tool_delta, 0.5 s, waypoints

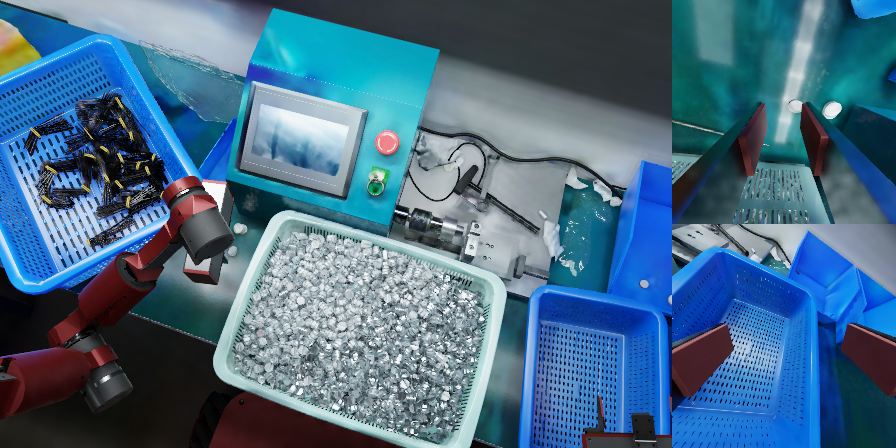R 449 928 78, 27 61 74, 93 -37 -3, 92. L -210 1037 365, 0 100 6, 12 -6 99, 28. Camera 1096, 0 93 37, 100 0 0

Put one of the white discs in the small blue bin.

R500500500 L492488531507499494500
